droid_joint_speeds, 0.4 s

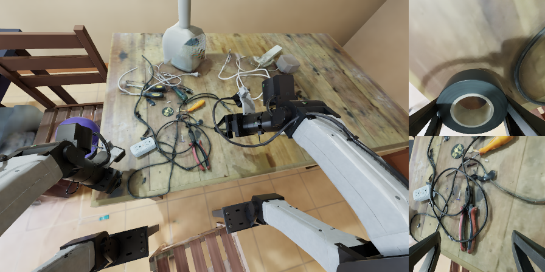R joints -5 68 52 -48 -30 -5, 274 -171 153, 42 46 -78, 22 -89 -40, 80. L joints 2 77 40 -50 0 32, 200 237 29, 3 0 -100, -49 -87 -1, 67. Camera 49 1 566, 43 -19 -88, -21 -97 11

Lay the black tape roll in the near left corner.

[0.04, -0.12, -0.06, 0.04, 0.30, -0.37, 0.19, 0.01, 0.03, -0.05, 0.10, 0.01, 0.01, 0.37]
